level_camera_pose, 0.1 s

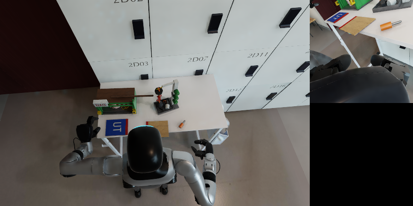R 199 1055 270, -83 33 45, 55 37 75, 34, tips -16 64 127, -17 107 125, -50 44 58. L -339 958 369, 38 60 70, -3 -75 66, 46, tips 12 56 125, 13 110 132, 46 41 54. Camera 1085, -2 89 46, 100 2 0
R550764317417533545555537575034t500500500i500500500m500500500 L415740342538560570497425566046t500500500i500500500m500500500

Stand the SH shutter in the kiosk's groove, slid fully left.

R548762315413528540549553569031 L413738343534560572500424565051
